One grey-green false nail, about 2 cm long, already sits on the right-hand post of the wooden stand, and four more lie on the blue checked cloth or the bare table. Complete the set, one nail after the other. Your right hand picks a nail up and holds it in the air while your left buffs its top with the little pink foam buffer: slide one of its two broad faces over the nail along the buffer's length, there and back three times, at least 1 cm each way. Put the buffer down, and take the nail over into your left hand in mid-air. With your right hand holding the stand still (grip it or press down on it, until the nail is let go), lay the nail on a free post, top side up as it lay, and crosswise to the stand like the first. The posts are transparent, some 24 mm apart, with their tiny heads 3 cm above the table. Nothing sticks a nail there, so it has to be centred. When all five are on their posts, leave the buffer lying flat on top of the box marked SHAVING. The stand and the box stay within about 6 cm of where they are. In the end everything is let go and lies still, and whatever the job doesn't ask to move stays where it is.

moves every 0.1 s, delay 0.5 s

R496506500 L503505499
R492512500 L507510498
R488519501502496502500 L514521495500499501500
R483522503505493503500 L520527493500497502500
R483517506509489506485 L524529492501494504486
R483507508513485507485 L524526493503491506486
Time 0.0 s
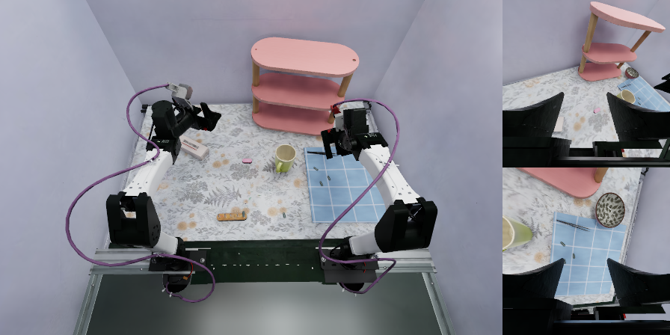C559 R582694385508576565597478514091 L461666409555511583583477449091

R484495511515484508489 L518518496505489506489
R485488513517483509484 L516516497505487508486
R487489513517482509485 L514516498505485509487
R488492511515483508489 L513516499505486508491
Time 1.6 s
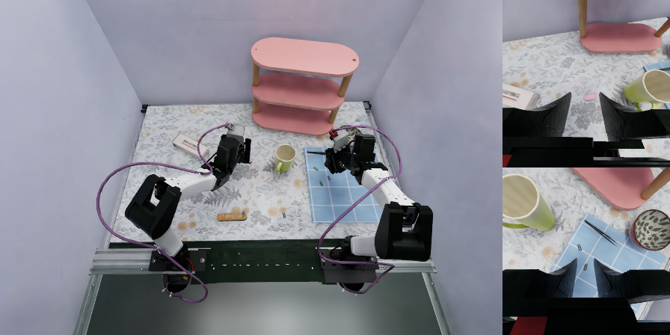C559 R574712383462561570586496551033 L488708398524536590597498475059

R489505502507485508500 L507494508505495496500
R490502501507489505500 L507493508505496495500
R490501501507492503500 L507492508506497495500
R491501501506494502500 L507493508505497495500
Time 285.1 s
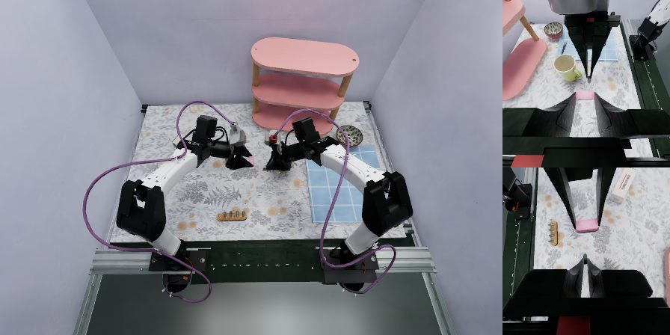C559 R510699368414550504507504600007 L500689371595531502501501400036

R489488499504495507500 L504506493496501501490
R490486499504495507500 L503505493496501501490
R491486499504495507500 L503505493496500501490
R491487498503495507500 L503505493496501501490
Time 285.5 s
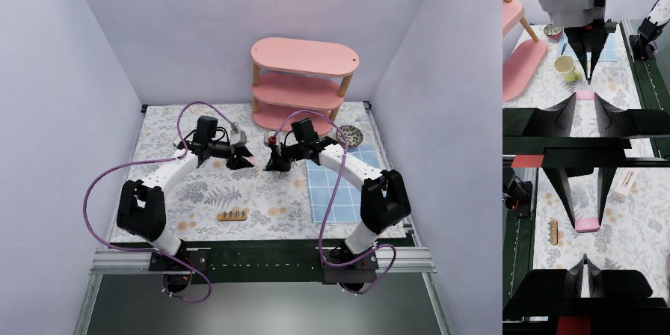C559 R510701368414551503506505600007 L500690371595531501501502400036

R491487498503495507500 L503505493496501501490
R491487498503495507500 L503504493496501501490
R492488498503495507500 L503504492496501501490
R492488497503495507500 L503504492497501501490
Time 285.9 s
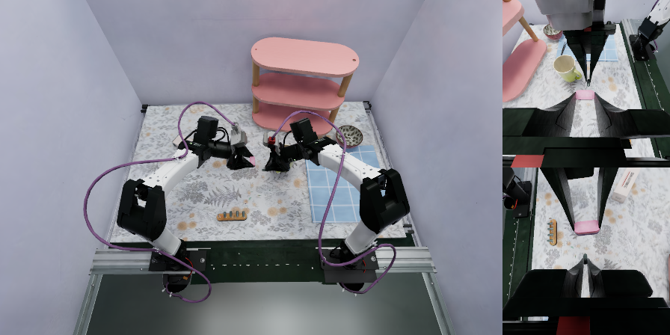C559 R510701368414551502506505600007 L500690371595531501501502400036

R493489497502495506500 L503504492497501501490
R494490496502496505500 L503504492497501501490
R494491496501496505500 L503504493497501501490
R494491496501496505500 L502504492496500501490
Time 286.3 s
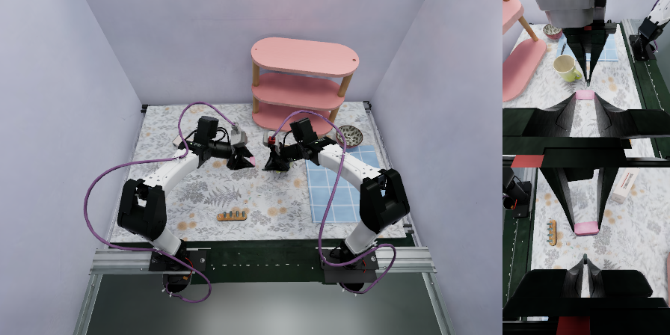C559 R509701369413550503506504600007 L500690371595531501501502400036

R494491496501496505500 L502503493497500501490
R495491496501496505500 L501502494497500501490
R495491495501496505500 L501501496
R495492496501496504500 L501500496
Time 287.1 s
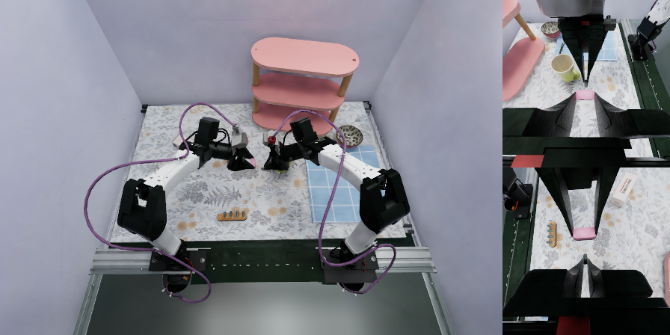C559 R508700369412548502504503600007 L501691370595531500500500400036

R497494497501497503500 L501500496
R497494497501497503500 L500500497
R497494498501498502500 L500500498
R498495499
R499496500
R499496501
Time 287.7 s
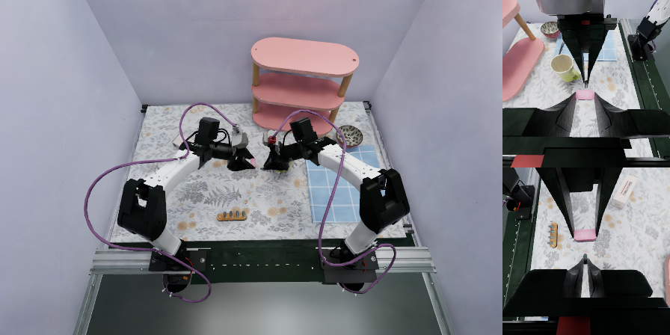C559 R508699368412547501503503600007 L501691369595531500500500400036

R499497501
R500498501 L501501499
R500500500500500500500 L504503500
L504503500
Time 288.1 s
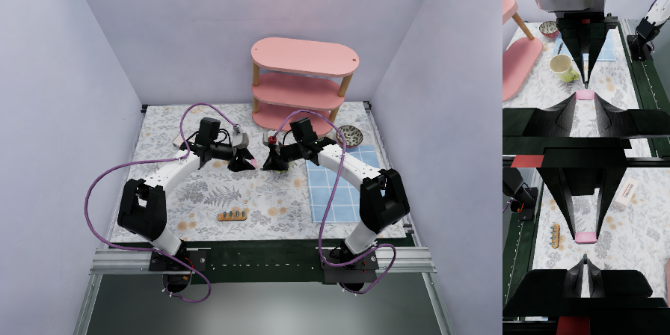C559 R508699368411546500502504600007 L501691369595531499500499400036

L506505501
L506506502
L507507503
L508508504
L508508505
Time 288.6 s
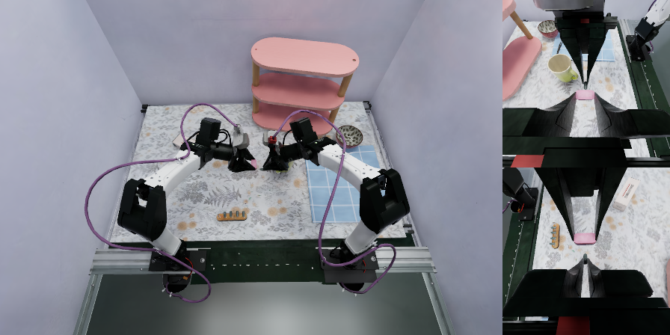C559 R507699368411546500502504600007 L502692368595532499499498400036

L508509506
L507511506
L506512506
L504512506
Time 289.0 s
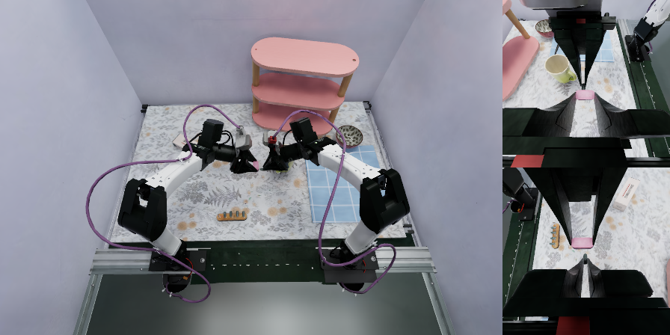C559 R507699368411546500502504600007 L504693367595532498499497400036

L503512506
L502511506
L501510505
L501509505
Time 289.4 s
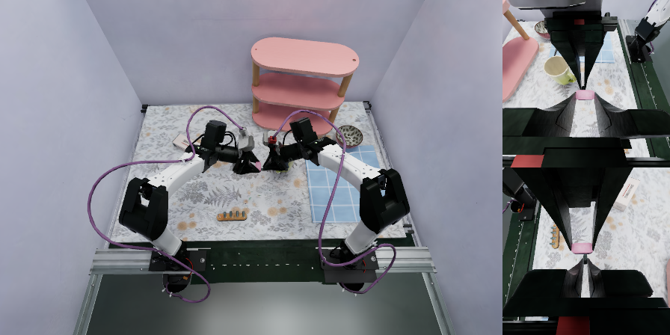C559 R507699368411546500502504600007 L506694367595532498499498400036

L501509505
L501508505
L501507504
L501506504
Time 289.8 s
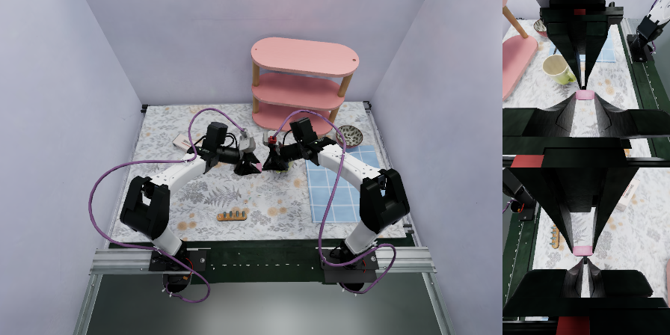C559 R507699368411546500502504600007 L506696367595532499499497400036

L501506504
L501505504
L501506504
L501506504
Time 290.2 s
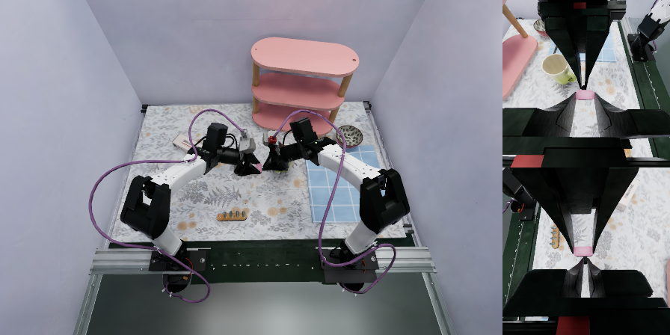C559 R507699368411546500502504600007 L507697367595532499500498400036

L501506504
L501506504
L501506504
L500505504
L500503503
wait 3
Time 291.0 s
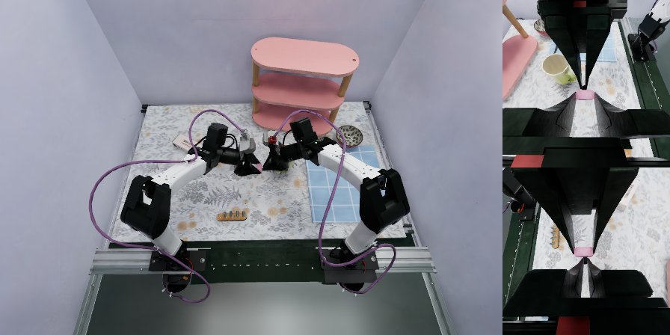C559 R507699368411546500502504600007 L507697368595532499500498400036

hold
L500501500
L500502500500499501490
hold
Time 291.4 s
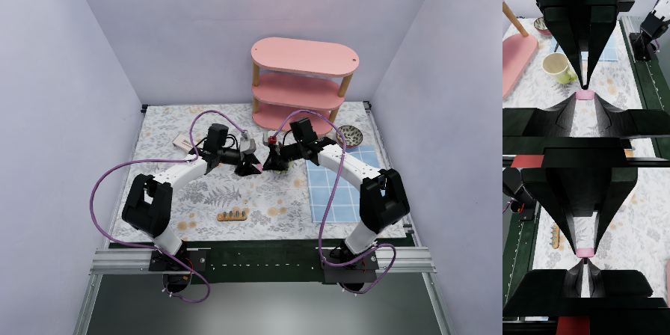C559 R507699368411546500502504600007 L507698368595532499500498400036

hold
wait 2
L500501493499504500490
L500501487499508499490
L500501485499509499490
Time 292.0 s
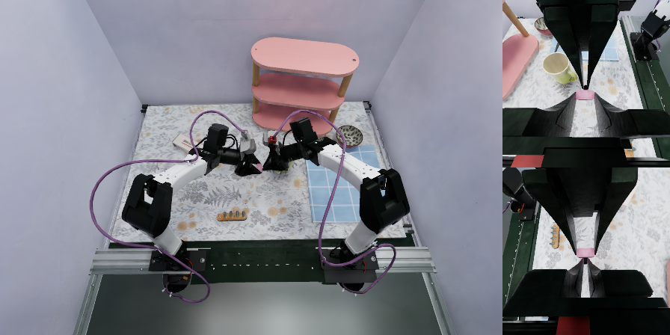C559 R507699368411546500502504600007 L507699369595532500500499400036

L499501483499509498490
L500501486498507498490
L500500488497506499490
L500500498497499500490
L500501507497494502490
L500500515497489503490
L500500522498485504490
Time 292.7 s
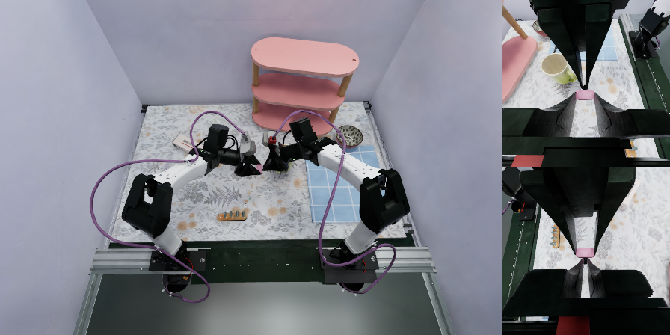C559 R507699367411546499501504600007 L507699368595532498498501400036

L499500520499487503490
L498500516500490502490
L498500507501497501490
L498500499501502500490
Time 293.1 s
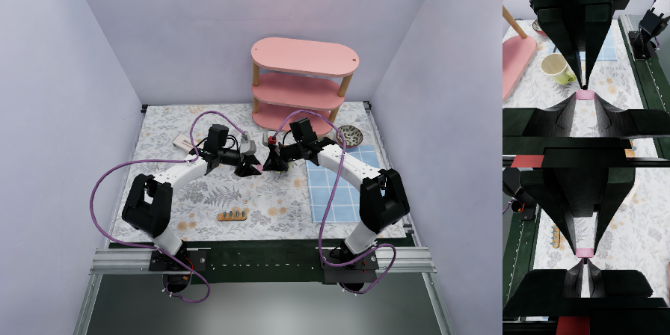C559 R507699367411546499502504600007 L507699368595532499499499400036

L498500488501509498490
L498500478501515497490
L499500474500517496490
L498501471498517496490
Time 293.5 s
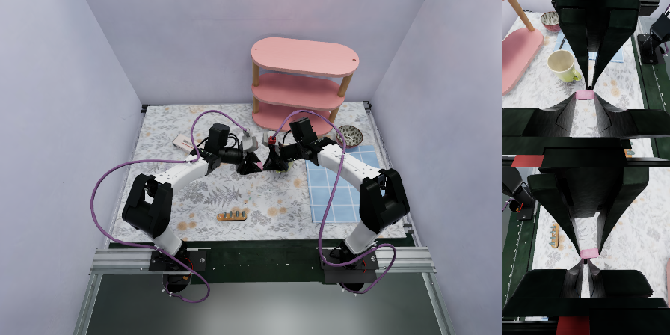C559 R508699368411547500502504600007 L508699371594534507508497400036

L498501476497513497490
L497501481496510498490
L497501492496503499490
L497501501495497501490
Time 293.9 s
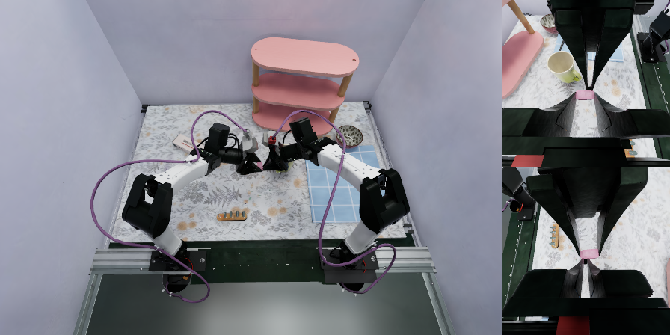C559 R507699368411546500502504600007 L508699370594533504504500400036

L497501511495491502490
L497501520496485503490
L497501521497485503490
L497501519499487503490
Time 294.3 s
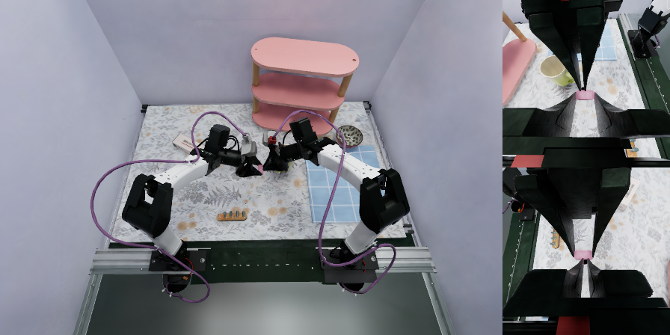C559 R507699367411546499501504600007 L508699367595532497496502400036

L497502512500492502490
L497502507501496502490
L497502495501504500490
L497502484500511498490
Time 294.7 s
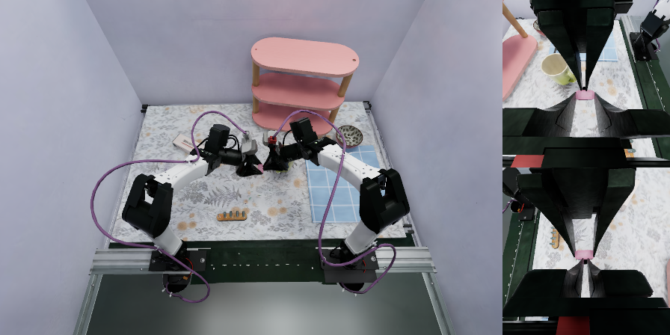C559 R507699368411546500502504600007 L508698369595532501501499400036

L497502477500515497490
L498502469499519496490
L498502473498516497490
L497501478497512498490
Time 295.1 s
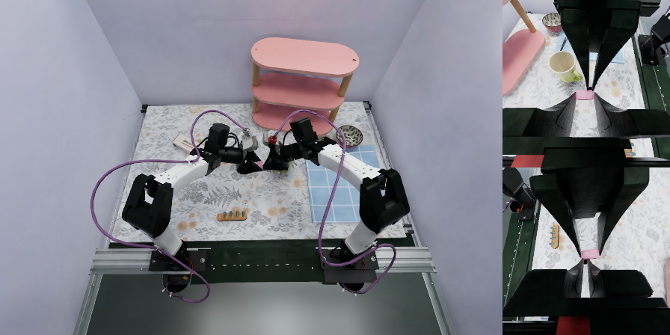C559 R507699368411546500502503600007 L508698371594534507508498400036

L497501488496506499490
L497500496496501500490
L498500507496494501490
L498500516496488503490
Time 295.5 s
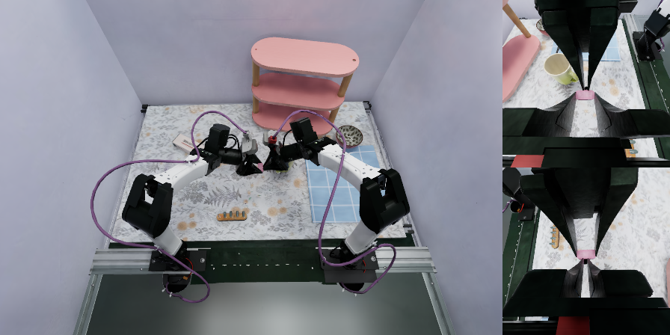C559 R508699368411546500502504600007 L508699368595532500500501400036

L498500520497486503490
L497501523499485503490
L497500519500488503490
L497501514500492502490
